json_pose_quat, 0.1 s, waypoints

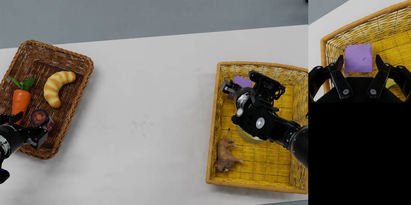R 549 -245 51, 62 -11 -78, -42 -89 -20, 76. L 462 369 128, 64 -31 -71, 44 90 0, 74. Camera 99 56 1167, 35 -2 -94, -7 -100 0
{"right": {"position": [0.549, -0.245, 0.051], "rotation": [0.025, -0.912, 0.238, -0.334], "gripper": 0.076}, "left": {"position": [0.462, 0.369, 0.128], "rotation": [0.373, 0.208, 0.900, -0.084], "gripper": 0.074}}

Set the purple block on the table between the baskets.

{"right": {"position": [0.550, -0.243, 0.051], "rotation": [0.028, -0.913, 0.235, -0.333], "gripper": 0.034}, "left": {"position": [0.443, 0.374, 0.157], "rotation": [0.376, 0.209, 0.899, -0.084]}}
